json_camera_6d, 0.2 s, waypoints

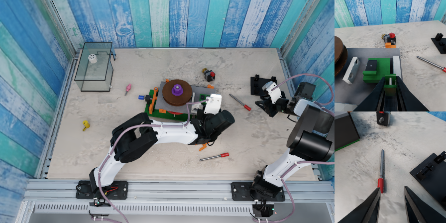R 413 -48 1018, -48 -22 85, 74 -62 26, 33. L 179 -28 964, 16 -61 78, 99 13 -10, 14. Camera 949, -2 -49 -87
{"right": {"position": [0.413, -0.048, 1.018], "rotation": [-0.467, -0.753, -0.464, 0.742, -0.619, 0.258], "gripper": 0.033}, "left": {"position": [0.179, -0.028, 0.964], "rotation": [0.037, -0.785, -0.619, 0.987, 0.126, -0.101], "gripper": 0.014}}

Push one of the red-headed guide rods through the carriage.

{"right": {"position": [0.401, -0.029, 1.030], "rotation": [-0.444, -0.766, -0.465, 0.739, -0.607, 0.292], "gripper": 0.033}, "left": {"position": [0.179, -0.028, 0.964], "rotation": [0.040, -0.785, -0.619, 0.987, 0.129, -0.099], "gripper": 0.000}}
